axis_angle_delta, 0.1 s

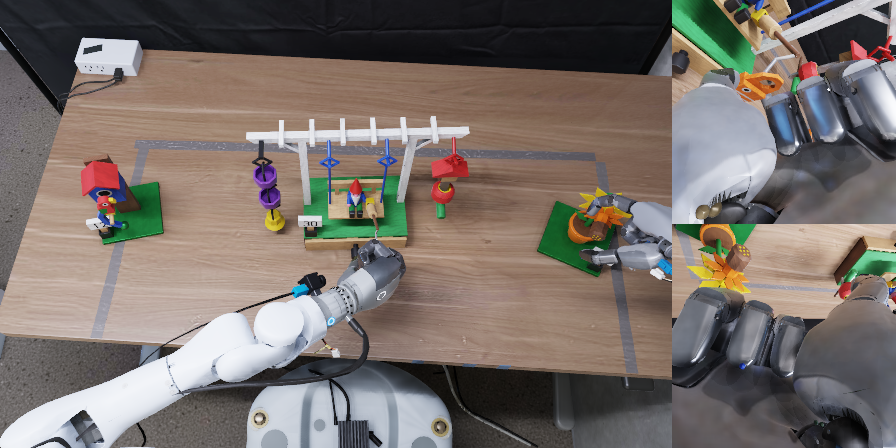R 438 -363 278, 12 52 -85, -95 30 5, 67, tips -54 -127 238, -52 -205 238, -20 -146 137, 1 -146 132, 19 -154 122. L 452 -24 133, 88 7 -48, 17 -97 15, 30, tips -35 150 232, -35 192 234, -8 146 136, 12 148 130, 31 153 121. Camera 26 25 1133, 43 2 -90, 5 -100 0

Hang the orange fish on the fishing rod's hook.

right position: 0.0 0.0 0.0; rotation: -0.77 -0.20 0.60 0.1; gripper: 6.7; thumb: 0.0 0.0 0.0; index: 0.0 0.1 0.0
left position: 0.8 0.0 -0.2; rotation: -0.95 -0.26 -0.15 0.1; gripper: 0.0; thumb: 0.0 0.0 0.0; index: 0.0 0.0 0.0; middle: 0.0 0.0 0.0; ring: 0.0 0.0 0.0
